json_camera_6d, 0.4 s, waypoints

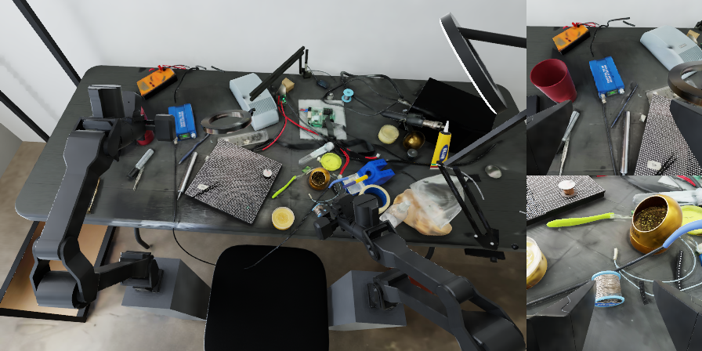R 206 101 891, -40 -30 87, 87 -43 25, 50. L -302 -144 750, 6 -37 93, 100 6 -5, 86. Camera 880, 0 -50 -87
{"right": {"position": [0.206, 0.101, 0.891], "rotation": [-0.303, -0.851, -0.428, 0.867, -0.433, 0.247], "gripper": 0.050}, "left": {"position": [-0.302, -0.144, 0.750], "rotation": [0.035, -0.927, -0.374, 0.997, 0.056, -0.045], "gripper": 0.086}}

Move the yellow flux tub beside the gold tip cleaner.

{"right": {"position": [0.191, 0.109, 0.893], "rotation": [-0.334, -0.801, -0.497, 0.797, -0.521, 0.305], "gripper": 0.050}, "left": {"position": [-0.302, -0.144, 0.750], "rotation": [0.035, -0.927, -0.374, 0.997, 0.056, -0.045], "gripper": 0.086}}
